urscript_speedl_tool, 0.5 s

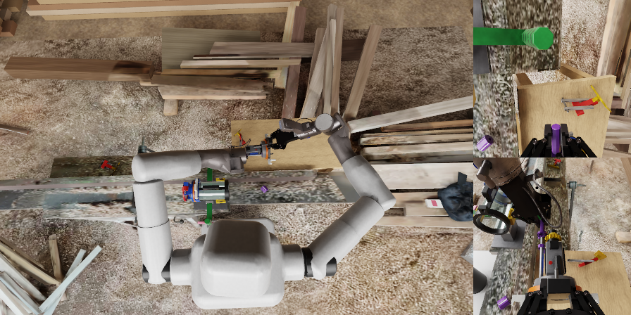R 134 1066 426, -79 60 -6, -8 0 100, 26. L -33 1137 386, -7 93 35, -8 -36 93, 12. Camera 1349, -1 95 32, 100 1 0

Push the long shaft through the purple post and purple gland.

speedl(in_tool([0.000, 0.000, 0.000, 0.00, 0.00, 0.00]), a=5) # right
rq_move(255) # right
speedl(in_tool([-0.020, 0.000, 0.000, 0.00, 0.00, 0.00]), a=5) # left
rq_move(226) # left
